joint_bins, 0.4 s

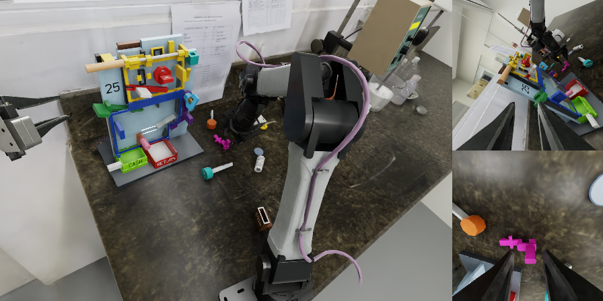R joints -18 117 80 -41 -7 55, 407 -336 46, 22 6 -97, -92 -30 -23, 35. L joints 0 91 45 43 71 60, 367 71 267, 32 -95 -2, -53 -16 -83, 28. Camera -34 6 597, 54 -41 -74, -41 -89 20

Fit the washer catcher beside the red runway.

128 130 129 128 127 128 102 128 128 128 128 128 128 79
